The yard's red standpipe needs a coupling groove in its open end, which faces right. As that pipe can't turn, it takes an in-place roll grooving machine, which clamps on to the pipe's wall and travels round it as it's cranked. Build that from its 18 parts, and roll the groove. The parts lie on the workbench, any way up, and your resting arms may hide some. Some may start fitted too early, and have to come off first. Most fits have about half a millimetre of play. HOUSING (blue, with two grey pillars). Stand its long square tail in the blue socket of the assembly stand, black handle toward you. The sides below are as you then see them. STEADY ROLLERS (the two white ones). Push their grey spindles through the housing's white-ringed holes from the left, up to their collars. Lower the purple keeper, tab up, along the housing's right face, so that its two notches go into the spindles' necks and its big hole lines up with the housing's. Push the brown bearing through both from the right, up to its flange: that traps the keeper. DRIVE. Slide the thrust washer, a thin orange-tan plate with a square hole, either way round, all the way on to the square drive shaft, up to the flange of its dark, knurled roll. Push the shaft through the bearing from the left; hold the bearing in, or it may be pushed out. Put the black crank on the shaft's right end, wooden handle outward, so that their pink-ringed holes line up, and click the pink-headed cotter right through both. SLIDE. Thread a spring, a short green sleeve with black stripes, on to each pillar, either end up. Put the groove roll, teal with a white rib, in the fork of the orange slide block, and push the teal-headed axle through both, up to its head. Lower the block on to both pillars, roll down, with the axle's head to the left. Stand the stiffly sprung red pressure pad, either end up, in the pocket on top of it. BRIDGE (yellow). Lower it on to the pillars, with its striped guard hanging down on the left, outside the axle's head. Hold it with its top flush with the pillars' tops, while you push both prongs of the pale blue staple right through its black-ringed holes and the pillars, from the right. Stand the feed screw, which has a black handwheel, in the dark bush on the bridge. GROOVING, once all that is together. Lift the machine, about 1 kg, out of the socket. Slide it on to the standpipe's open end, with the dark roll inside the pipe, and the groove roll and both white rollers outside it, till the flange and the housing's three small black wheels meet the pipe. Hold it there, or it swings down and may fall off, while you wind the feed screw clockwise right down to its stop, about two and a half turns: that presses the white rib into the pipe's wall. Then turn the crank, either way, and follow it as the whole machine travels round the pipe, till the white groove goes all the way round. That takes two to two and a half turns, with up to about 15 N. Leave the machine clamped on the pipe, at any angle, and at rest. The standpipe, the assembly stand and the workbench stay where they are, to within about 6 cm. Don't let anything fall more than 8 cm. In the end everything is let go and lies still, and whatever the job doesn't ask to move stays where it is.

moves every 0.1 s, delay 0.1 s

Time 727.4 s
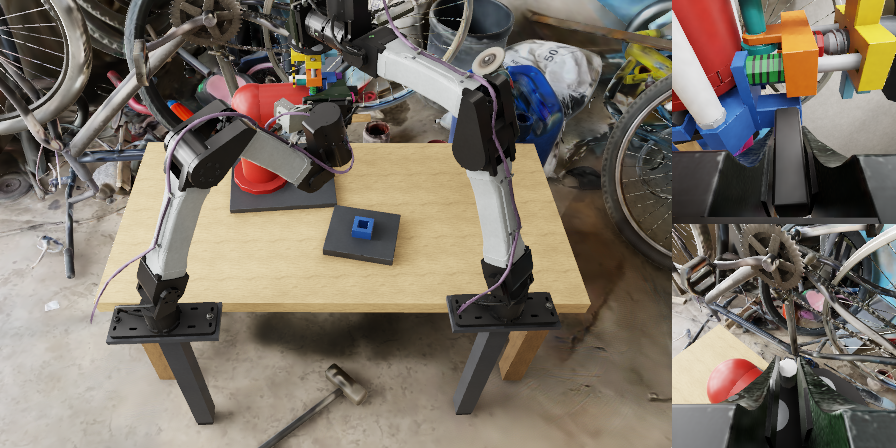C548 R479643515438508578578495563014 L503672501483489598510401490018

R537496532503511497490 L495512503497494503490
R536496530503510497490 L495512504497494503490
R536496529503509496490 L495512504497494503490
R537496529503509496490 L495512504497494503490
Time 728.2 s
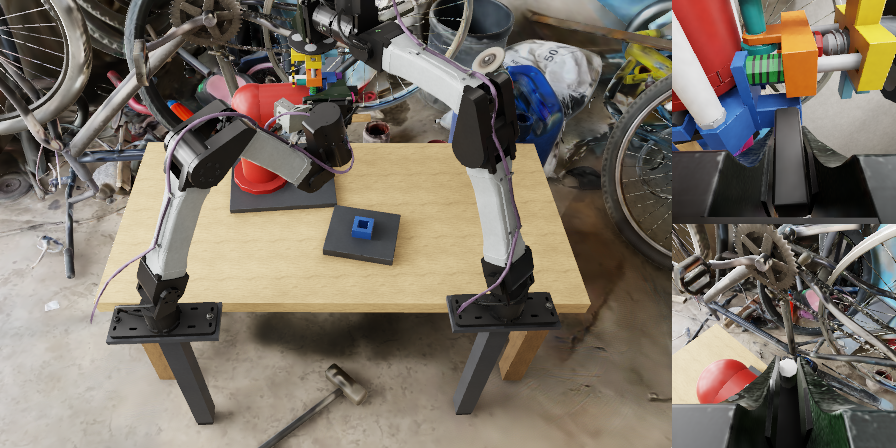C548 R481643517436509576576496564014 L503672501483489598510401490019

R537496522503507497490 L495512504497494503490
R536496518502505498490 L495512504497494503490
R540497516502505497490 L495512503497494503490
R545498514502506497490 L495512503497494503490
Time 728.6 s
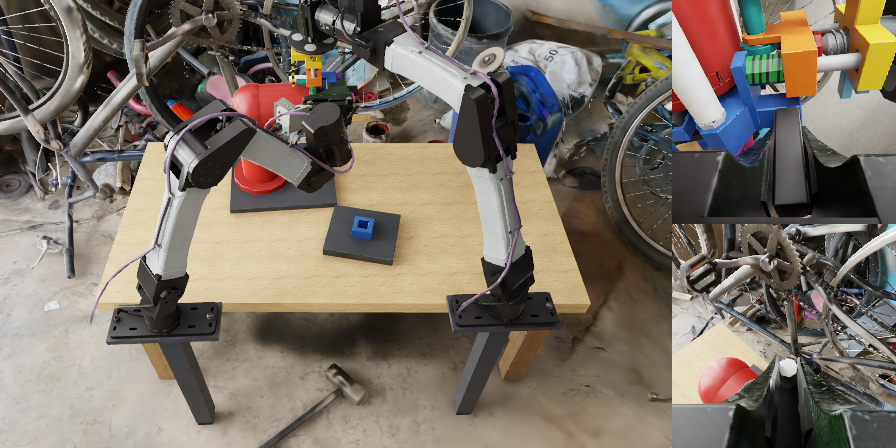C548 R481643517433509573573497568014 L503672501483489598510401490019

R545499514502508497490 L494512503497494503490
R544499513501509496490 L494512504497494502490
R536500508500508495490 L494512504497494502490
R528501504500506494490 L494512503497494502490
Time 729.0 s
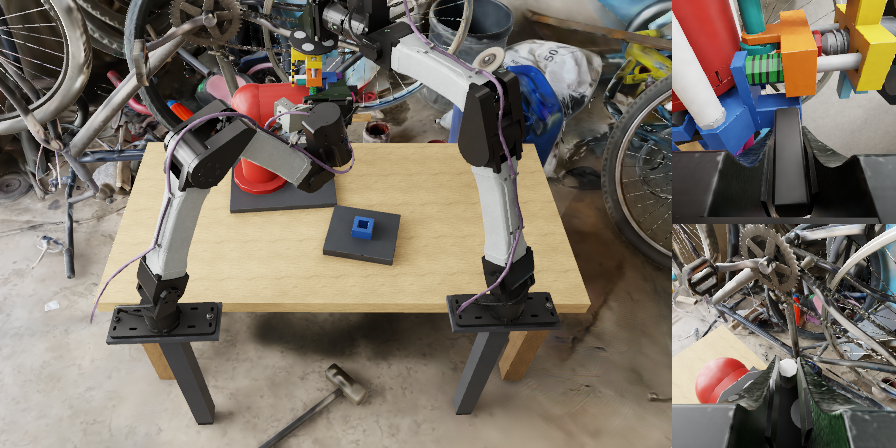C548 R484643519432506573573498568014 L504672501483489598511401490019

R520501504500505495490 L494512503497494502490
R513501503500504495490 L494512504497494502490
R514501503501504495490 L494512504497494502490
R515500503501504495490 L494512504497494502490
R516501505501505495490 L494512503497494502490
R517501505500505495490 L494512503497494502490
R517501505500505495490 L494512504497494502490
R517501505501505495490 L494512504497494502490
R514501504500504495490 L494512504497494502490
R514501503500504495490 L494512503497494502490
R513501503500504495490 L494512503497494502490
R512501503500504496490 L494512504497494502490
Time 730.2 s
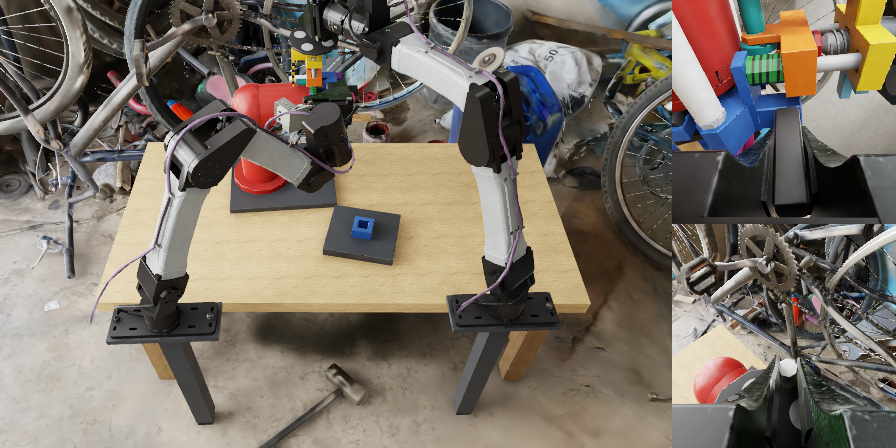C548 R485643519433507574574496567014 L504672501483489598511401490019

R511501502500503497490 L494512504497494502490
R509501501499502498490 L494512504497494502490
R507500501 L494512504497494502490
R506500501 L494512504497494502490
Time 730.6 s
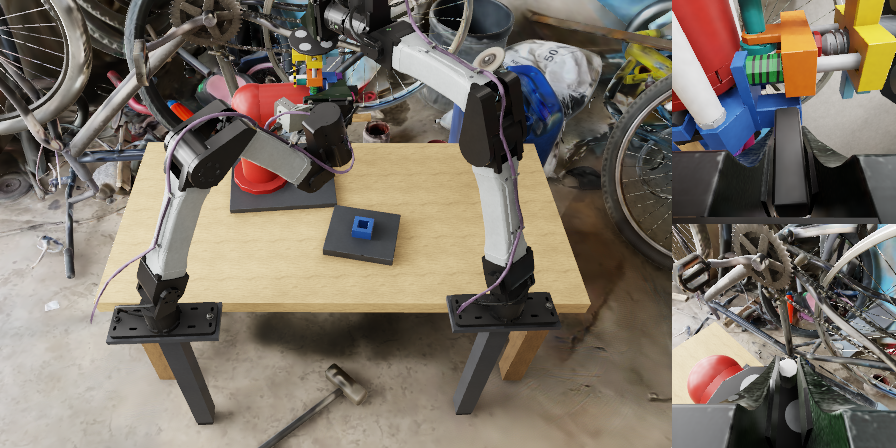C548 R486643519434508575575495566014 L504672501484489598511401490019

R505499501 L494512504497494502490
R505499501 L494512504497494501490
R504499501 L494512504497494501490
R504499501 L494512504497494501490
R504499500 L493512504497494501490
R504499501 L493512504497494502490
R504499501 L494512504497494502490
R504499501 L494512504497494501490
R504499501 L493512504497494501490
R504499500 L493512504497494501490
R504499501 L493512504497494501490
R504499501 L494512504497494501490
R507499501500502499490 L494512504497494501490
R510500502499503498490 L493512504497494501490
R513498502499504498490 L493512504497494501490
R515497502499505498490 L493512504497494501490
R516496502499505498490 L493512504497494501490
R516495502500505498490 L493512504497494501490
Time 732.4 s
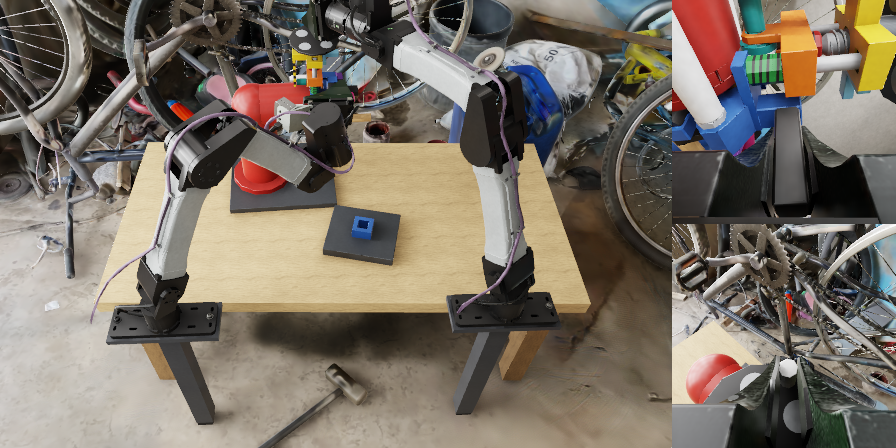C548 R486643519435508575575495566014 L504672501484489598512401490018

R516495502500505498490 L493512504497494501490
R515494502500505498490 L493512504497494501490
R515495502500505499490 L493512504497494501490
R515495502500504499490 L493512504497494501490
R515495503500504499490 L493512504497494501490
R515495502500504499490 L493512504497494501490
R515495502500504499490 L493512504497494501490
R515495502500504498490 L493512504497494501490
R515495502500504499490 L493512504497494501490
R515494502500504499490 L493512504497494501490
R515495503500504499490 L493512504497494501490
R515495503500504499490 L493511504497494501490
R515495502500504499490 L493512504497494501490
R515495502500504499490 L493512504497494501490
R515495502500504499490 L493511504497494501490
R504496501501501500490 L493512504497494501490
R493498499501499501490 L493512504497494501490
R494499499 L493511504497494501490
R495500500500499500490 L493512504497494501490
R496501500500500500527 L493512504497494501490
R496501500500499500527 L493512504497494501490
R495500500500499501522 L493512504497494501490
R487499495500496503500 L493512504497494501490
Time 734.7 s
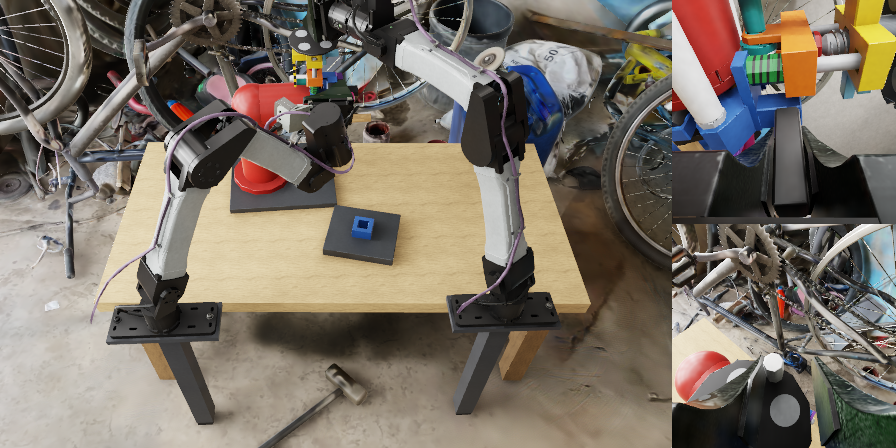C548 R489643520438510578577492563041 L504672501484489598511401490018

R485499494500496503500 L494512504497494501490
R485499494500496503500 L494512504497494501490
R485499495500496503500 L493512504497494501490
R487499496500496503500 L493512504497494501490
R488499497500497503500 L493512504497494501490
R488499497500497503500 L494512504497494501490
R489499497500497503500 L494512504497494501490
R490499498500497503500 L493511504497494501490
R493499500501498503500 L493512504497494501490
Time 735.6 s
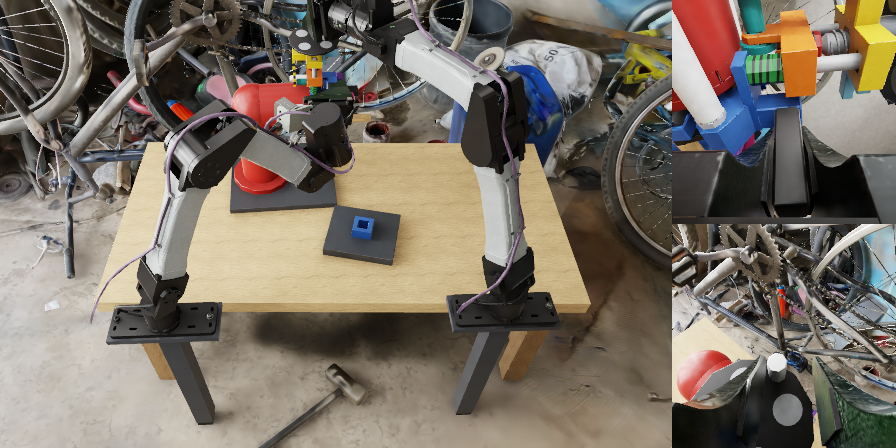C548 R488643520437510577577493564041 L504672501484489598511401490018

R495499501 L493512504497494501490
R496498501 L493512504497494501490
R497498501 L493512504497494501490
R498498501 L494512504497494501490
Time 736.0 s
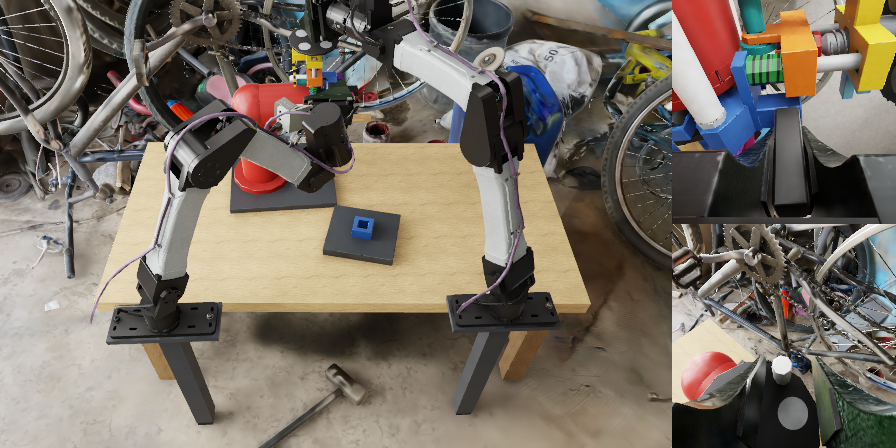C548 R487644520436510576576494564041 L504672501484489598511401490018

L494512504497494501490
L493512504497494501490
L493512504497494501490
R500502500 L493512504497494501490
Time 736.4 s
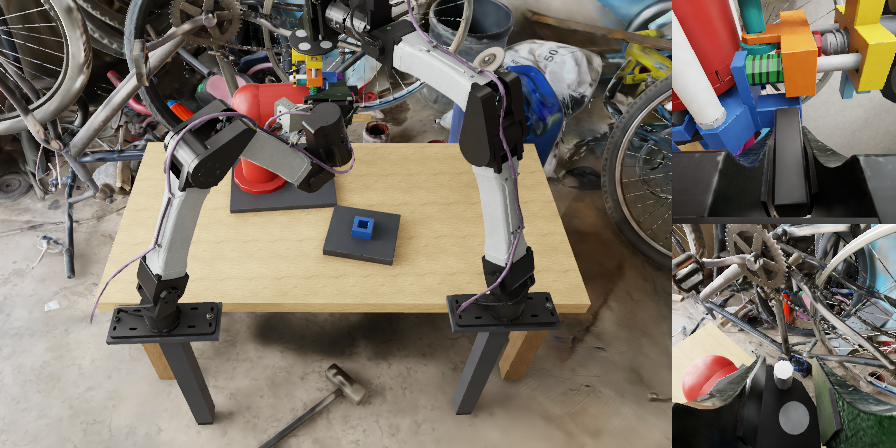C548 R487642520436508576576494565041 L504672501484489598511401490018

R500503500 L494512504497494501490
R501503500 L494512504497494501490
R501504500 L494512504497494501490
R503502496498500498500 L493512504497494501490
R506500492498500498500 L493512504497494501490
R509495488498500498500 L494512504497494501490
R512490484498500498500 L494512504497494501490
R515481480 L493512504497494501490
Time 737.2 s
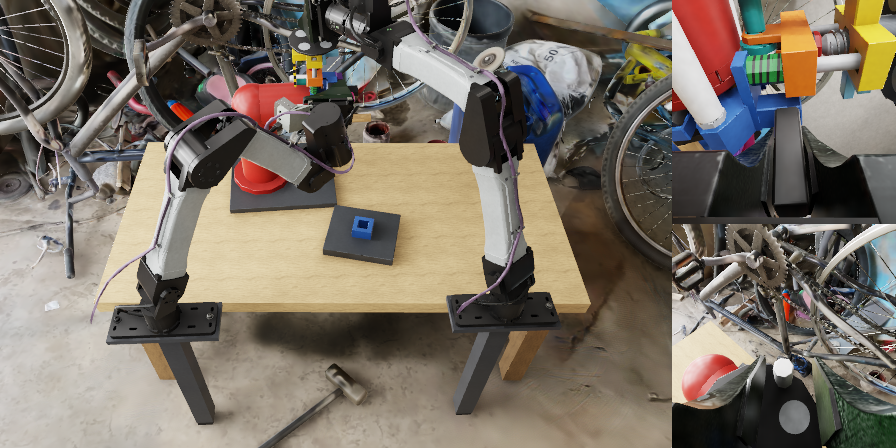C548 R487644520436508576576494565041 L504672501484489598511401490018

R518475476 L494512504497494502490
R520464471500497501500 L494512504497494501490
R521454469502495504500 L493512504497494501490
R524460461504488507500 L493512504497494501490
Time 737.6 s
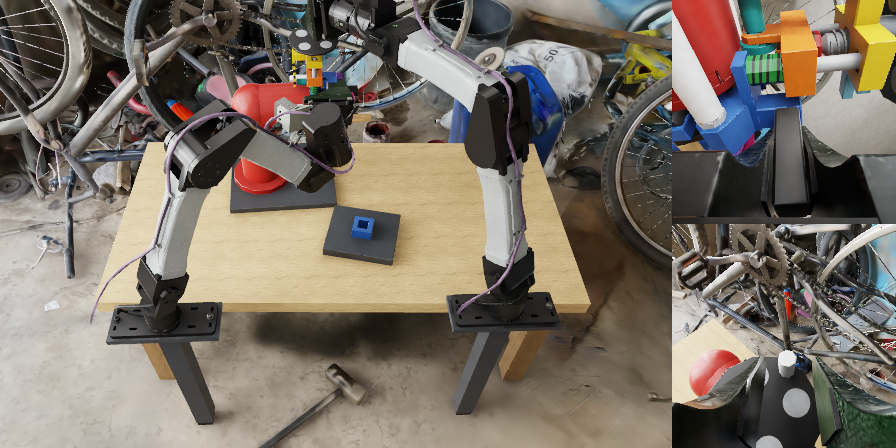C548 R489637514433507574573495568041 L504672501484489598511401490018

R528471455504482509500 L493512504497494501490
R536491455502476509505 L493512504497494501490
R542498461501473510505 L494512504497494501490
R544499467500472509500 L494512504497494502490
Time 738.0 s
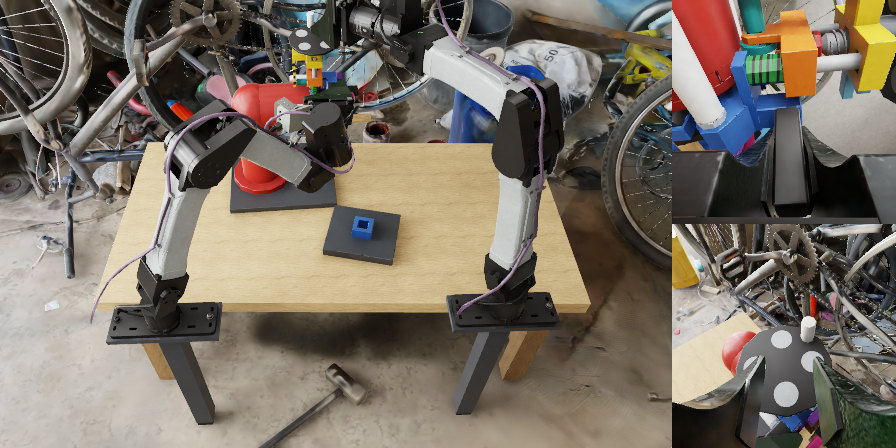C548 R498641504420506560561502580045 L504672501483489598511401490018

R542497469500471508500 L493512504497494501490
R543493474503470507500 L493512504497494501490
R547494478505470506500 L494512504497494501490
R547506488507473505500 L494512504497494501490
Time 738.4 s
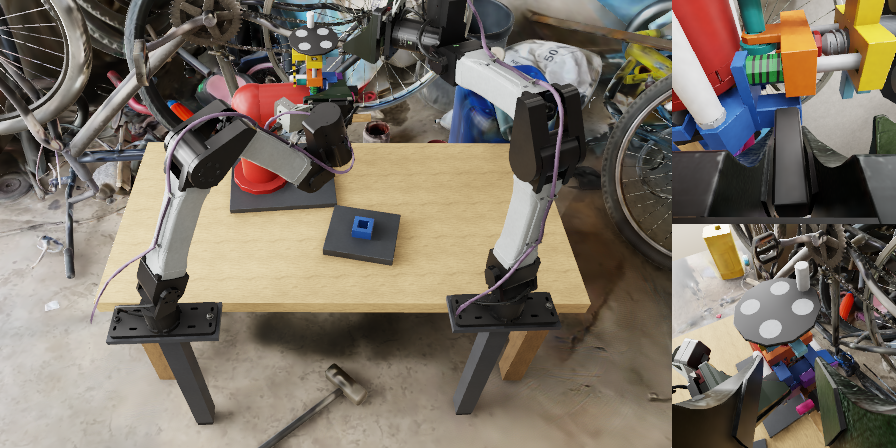C548 R513646502408502540540509591045 L504672501483489598511401490018

R544522498507476503500 L493512504497494501490
R537547507505480500500 L493512504497494501490
R533565514502483498500 L494512504497494501490
R531575513501487498500 L494512504497494501490
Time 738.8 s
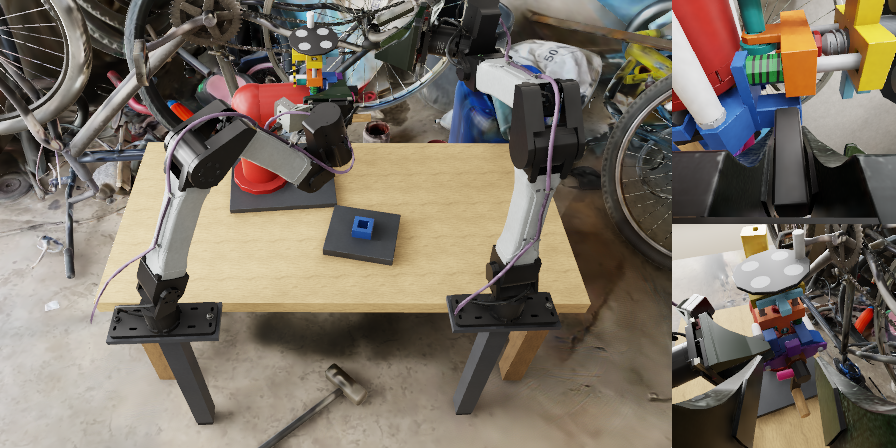C548 R527661506402498520520506598045 L504672501483489598511401490018

R530576511501489499500 L494512504497494501490
R522575507499493499500 L493512504497494501490
R514573506498495499500 L494512504497494501490
R498559503496498500500 L494512504497494501490
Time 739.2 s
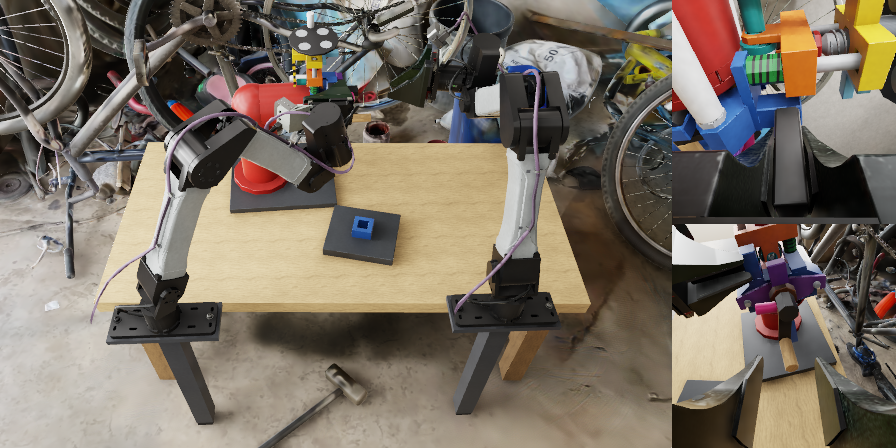C548 R532685509401499513513509599045 L504672501483489598511401490018

R486548503494499500500 L493512504497494501490
R484528501494500500500 L493512504497494501490
R482514499494500500500 L493512504497494501490
R489504501495502500500 L493512504497494502490
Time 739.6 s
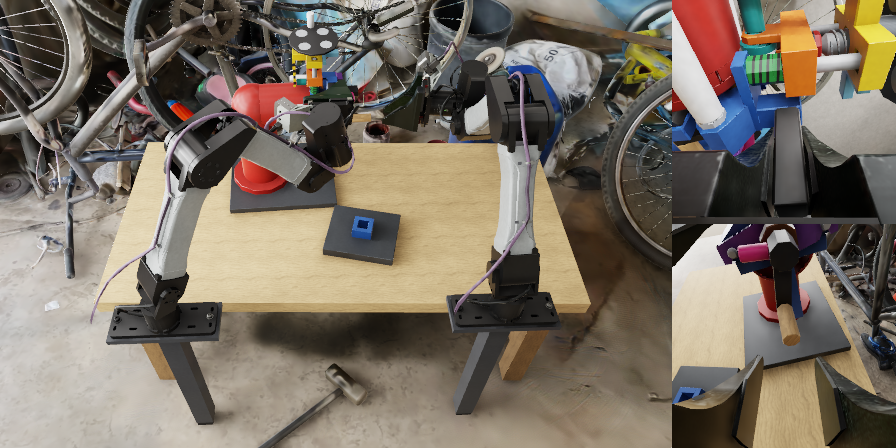C548 R527697508400499509508513599045 L504672501483489598511401490018

R497503505496503500500 L494512504497494501490
R502503506496504500500 L494512504497494501490
R502503506496504499500 L494512504497494501490
R502504506496504499500 L493512504497494501490
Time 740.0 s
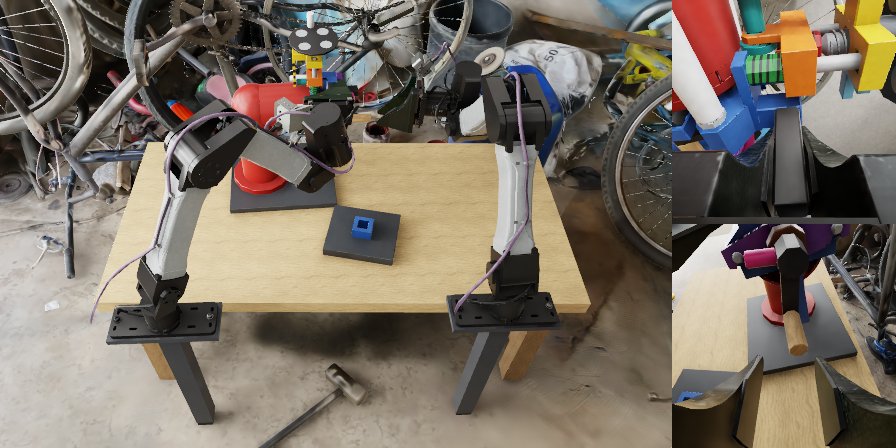C548 R526696508400499508508513599045 L504672501483489598511401490018

R502504506496504499500 L494512504497494501490
R502503505496503499500 L494512504497494502490
R502502503497502500500 L493512504497494501490
R502501502 L493512504497494501490
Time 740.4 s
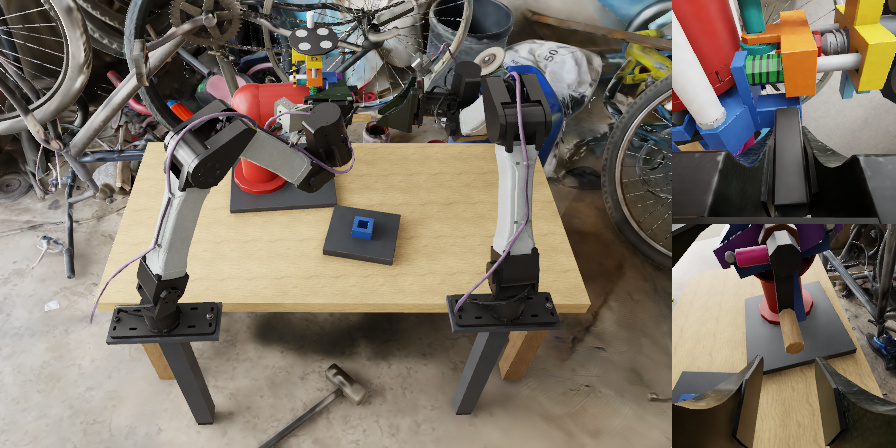C548 R526697508401500511511516598045 L504672501483489598511401490018

R502500502 L493512504497494502490
L494512504497494501490
L494512504497494501490
L494512504497494501490
R496501502 L496509502498496501490
R492502503499501500500 L498506501500498500490
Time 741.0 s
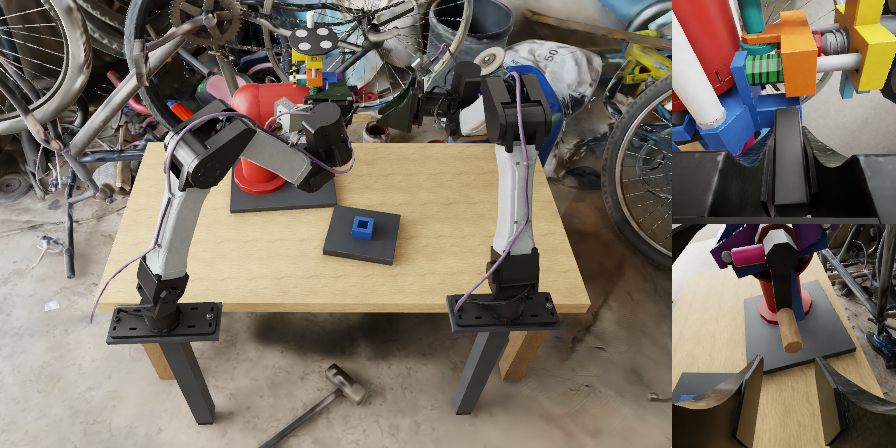C548 R526698509401500512511517598045 L504672501483489598511401490018

R489502504 L499507500
R485501503 L499507499500500500490
R482501502 L499507499
R481503501 L499507500
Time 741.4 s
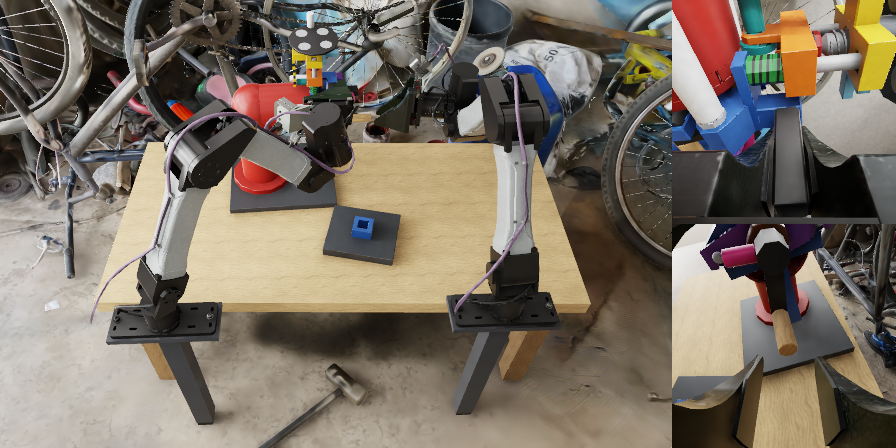C548 R524698510401500513513517598045 L504672501484488598511401490018

R482503501 L499507500
R482503501 L500507500
R482503501 L500507500
R482503501 L499507500
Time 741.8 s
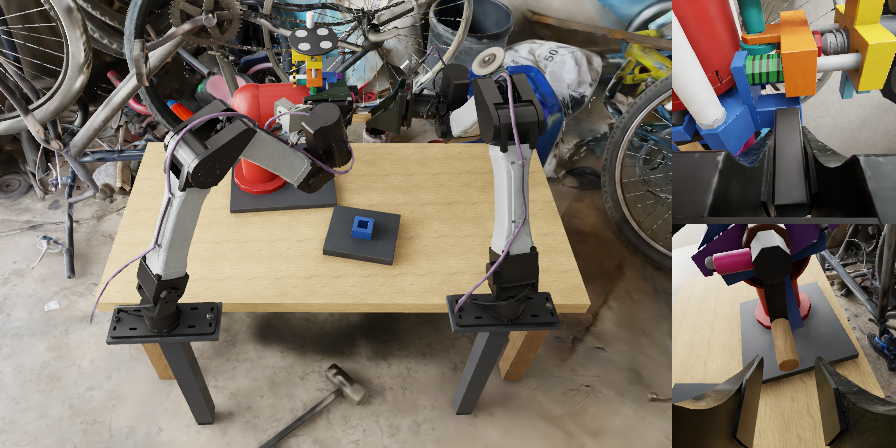C548 R519700510401500513513518598045 L504672501484488598511401490018

R484503500 L499507500
R485503500501499500500 L500507500
R489501500 L500507500
R492499500 L499507500
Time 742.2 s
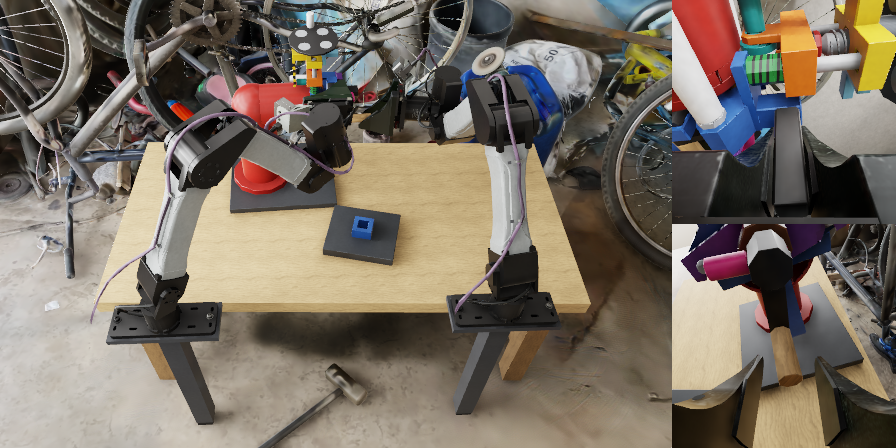C548 R516701510401501513513518598045 L504672501484488598511401490018

R495498500 L500507500
R495498500 L500507500
R495498499 L499507500
R495498499 L499507500
R495498499 L499507500
R497499499 L499507500
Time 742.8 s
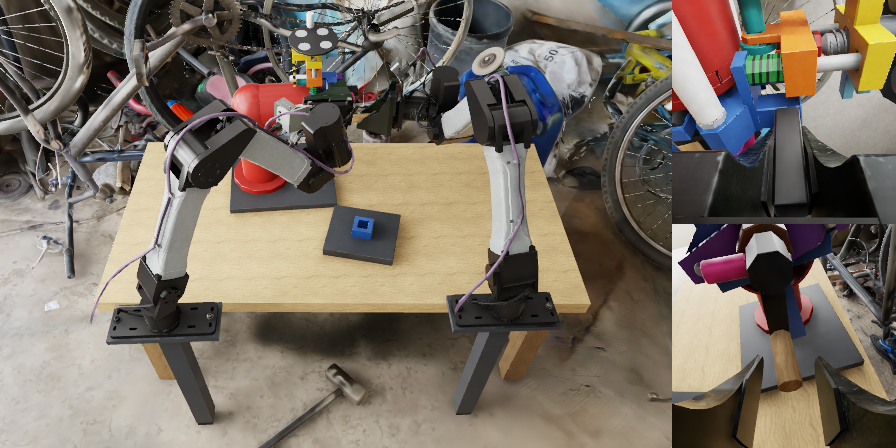C548 R515701510401500512512518598045 L504672501484488598511401490018

L499507500
L499507500
L500507500
L500507500
L499507500
R500501500501500500460 L499507500
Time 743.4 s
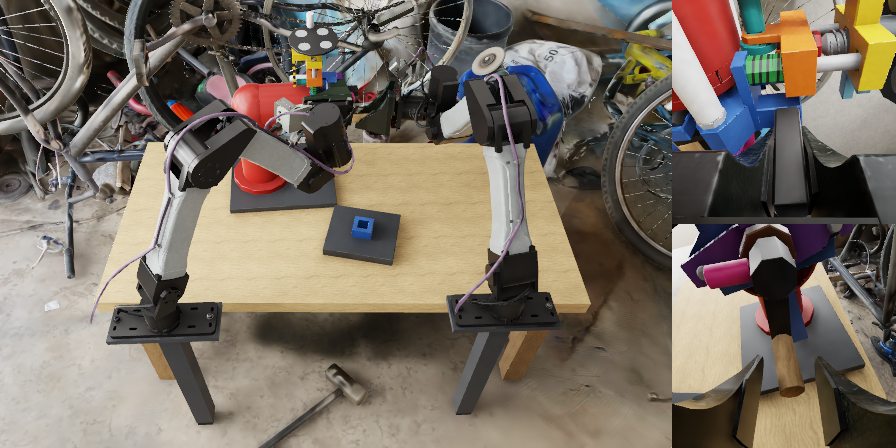C548 R515701510401500512512517598037 L504672501484488598511401490018

R500501501501500500460 L500507500
R500500500501500500472 L499507500
R500500504501503500482 L500507500
R500500504501503500482 L500507500
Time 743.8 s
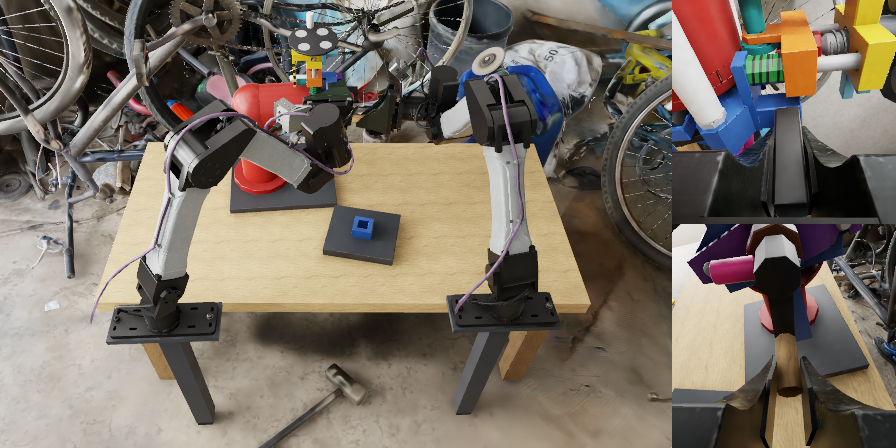C548 R515701509400500509509517598019 L504672500484488598511401490019

R500500504501503500482 L500506500
R500499504 L500506500
R500500504 L500506500
R500500504 L500506500
R500500504 L500506500
R500500504 L500506500
R500500504 L500506500
R500500504 L500506500
R500500504 L500507500
R500500504 L500506500
R500500503 L500506500
R500500503 L500506500
R500500503 L500506500
R500500503 L500506500
R500500502 L500507500
L500506500
L500506500
L500507500
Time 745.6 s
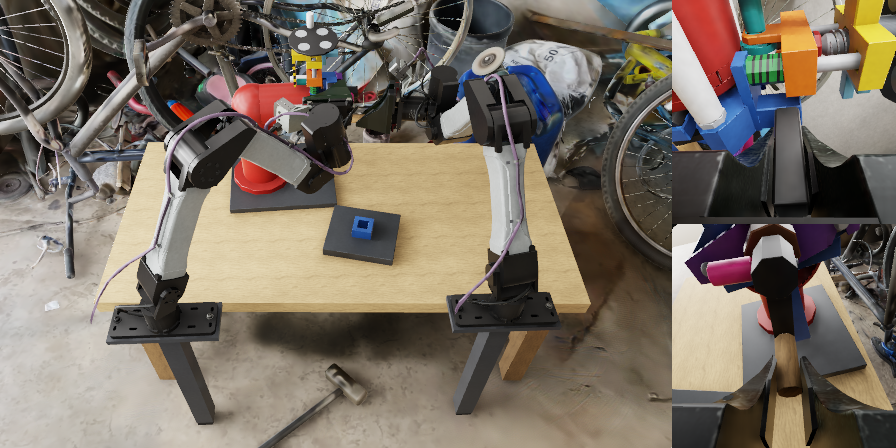C548 R515701509401500511510517598019 L503672500484488598511401489020

L500507500499499500524
L500506500499499500524
L500508500499499501520
L501518503495499505500
L501519503495499506500
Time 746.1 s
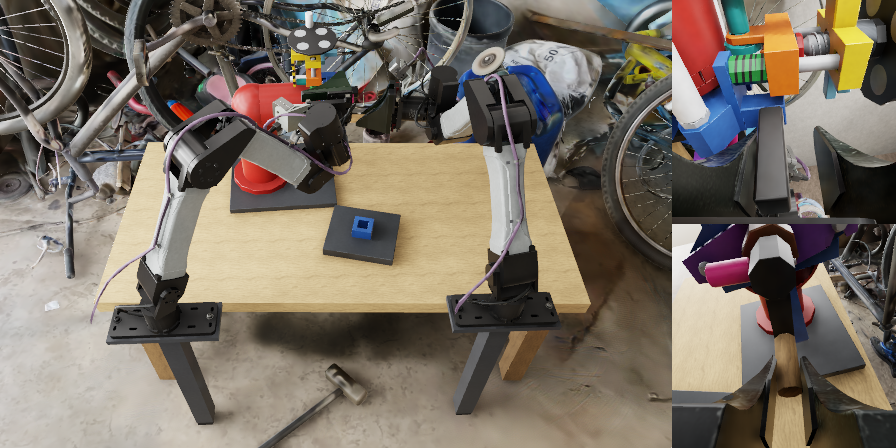C548 R515701509401500511511516598019 L503669500484485598506401486043

L501519503495499506500
L501519503495499506500
L501519503495499506500
L501519503495499505500
L501519503495499505500
L501519503495499505500
L501519503495499505500
L501519503495499505500
L501519503495499505500
L501519503495499505500
L501519503495499505500
L501519503495499505500
L501519503495499505500
L501519503495499505500
L501519503495499505500
L501517497496498504500
L501514491497498503500
L502513484497498502500
L503513478498499501500
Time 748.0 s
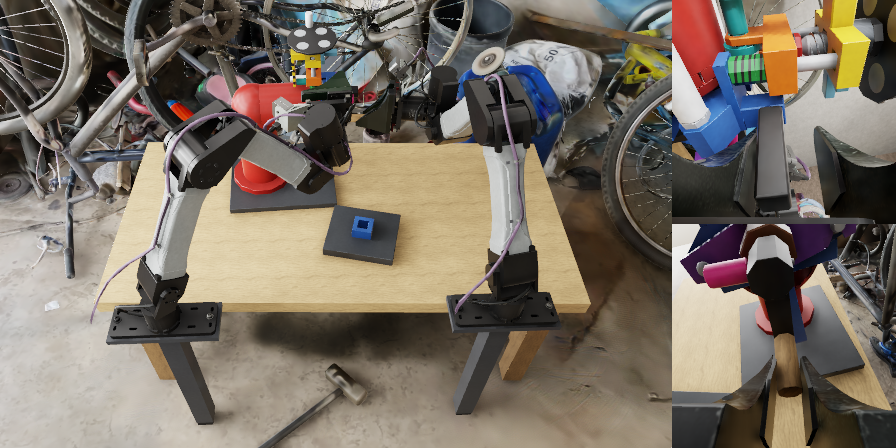C548 R515701510401500511511516598019 L501669498480485597506401486043

L508512474498501502500
L516511471498505503500
L522510469499507504500
L527509467499509504500
